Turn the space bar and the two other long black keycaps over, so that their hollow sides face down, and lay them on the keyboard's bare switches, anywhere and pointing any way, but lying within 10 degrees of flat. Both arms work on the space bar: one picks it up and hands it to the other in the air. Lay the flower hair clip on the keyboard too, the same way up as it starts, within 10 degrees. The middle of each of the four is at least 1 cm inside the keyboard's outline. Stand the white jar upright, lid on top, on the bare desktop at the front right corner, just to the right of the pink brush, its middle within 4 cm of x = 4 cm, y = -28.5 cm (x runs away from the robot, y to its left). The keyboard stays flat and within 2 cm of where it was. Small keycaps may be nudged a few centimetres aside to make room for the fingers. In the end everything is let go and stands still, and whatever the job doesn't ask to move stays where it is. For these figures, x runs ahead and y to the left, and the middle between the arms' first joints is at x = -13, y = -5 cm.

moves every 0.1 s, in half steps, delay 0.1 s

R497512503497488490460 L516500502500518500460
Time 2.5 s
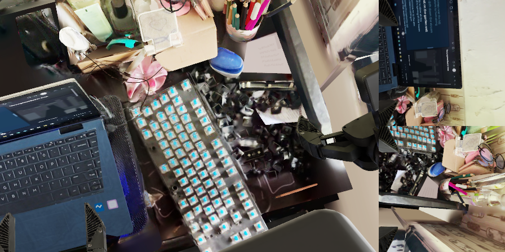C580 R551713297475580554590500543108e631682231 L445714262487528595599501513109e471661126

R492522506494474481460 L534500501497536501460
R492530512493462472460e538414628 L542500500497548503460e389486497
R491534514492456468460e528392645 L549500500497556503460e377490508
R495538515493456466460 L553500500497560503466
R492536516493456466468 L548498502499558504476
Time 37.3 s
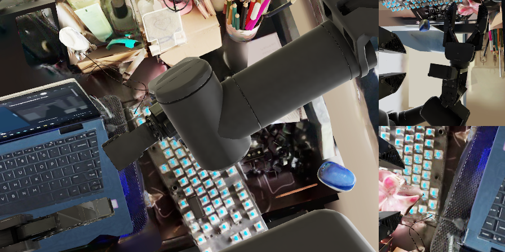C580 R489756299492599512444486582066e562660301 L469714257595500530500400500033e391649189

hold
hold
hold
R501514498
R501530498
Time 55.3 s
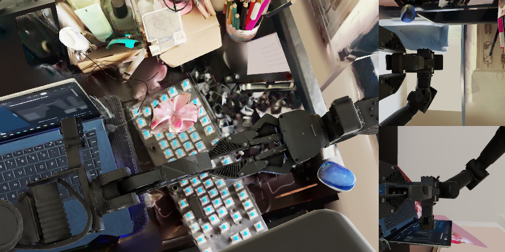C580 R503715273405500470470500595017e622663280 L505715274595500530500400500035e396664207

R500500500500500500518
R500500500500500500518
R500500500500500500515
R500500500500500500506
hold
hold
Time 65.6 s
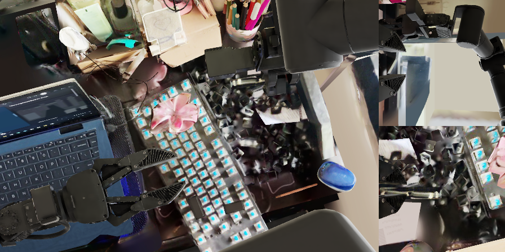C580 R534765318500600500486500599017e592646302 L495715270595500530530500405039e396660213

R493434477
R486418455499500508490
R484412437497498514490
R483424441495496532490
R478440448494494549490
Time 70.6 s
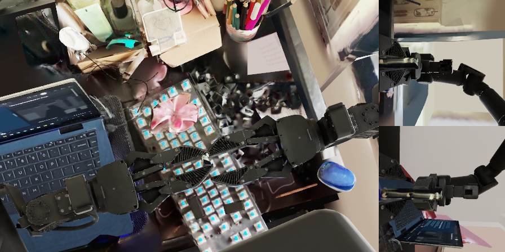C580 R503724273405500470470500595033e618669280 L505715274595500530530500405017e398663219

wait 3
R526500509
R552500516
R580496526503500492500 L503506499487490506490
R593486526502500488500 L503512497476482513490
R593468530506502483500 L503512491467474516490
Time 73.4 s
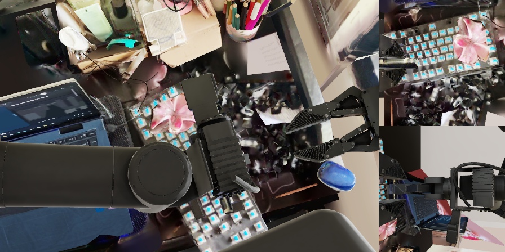C580 R534715281406518471470500595033e638647265 L508747274502600501596498528017e426661256

L481586542
L486562523
L492542506
L499522497
L499510497
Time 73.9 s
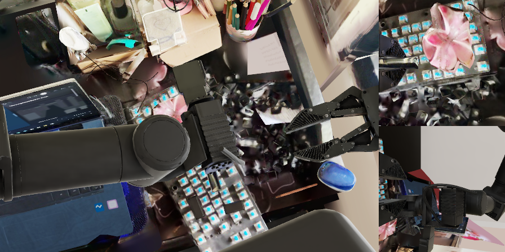C580 R534715281406518471470500595033e638647265 L505763282500600500596500529017e430665257

hold
hold
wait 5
L500500500500500500514
L500500500500500500514
L500500500500500500511
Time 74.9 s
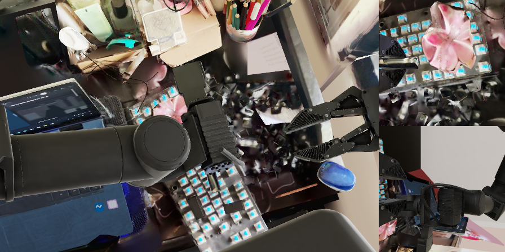C580 R534715281406518471470500595033e638647265 L505764281500600500596500529022e430666256

L500500500500500500505
hold
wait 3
L500468494
L500436489
L499424455
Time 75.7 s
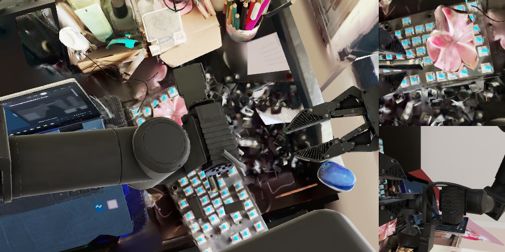C580 R534715281406518471470500595033e638647265 L505760280500600499596501528030e428665256

L496428420
L498434396
L496434395
L497444410e489474502
L499456425e499468515
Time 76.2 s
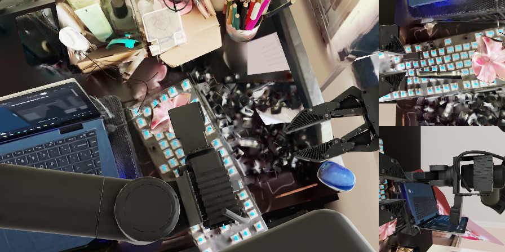C580 R534715281406518471470500595033e638647265 L504743259500600500596500529030e421662252

L495476465
L498492489
hold
hold
hold
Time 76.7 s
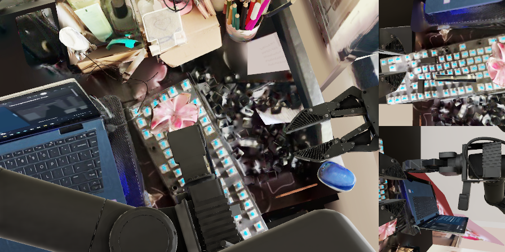C580 R534715281406518471470500595033e638647265 L504739252501600500596500529030e421658254

hold
hold
hold
hold
hold
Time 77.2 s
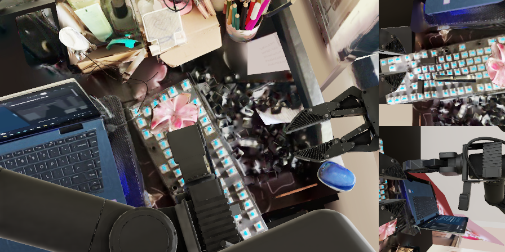C580 R534715281406518471470500595033e638647265 L504739252500600500596500529030e421658254

hold
hold
hold
hold
hold
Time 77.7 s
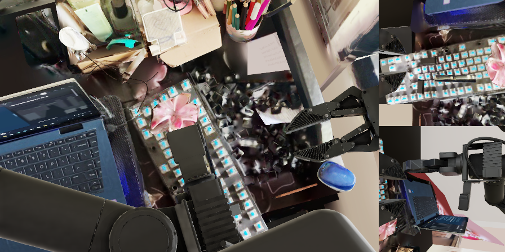C580 R534715281406518471470500595033e638647265 L504739252500600500596500529030e421658254

done
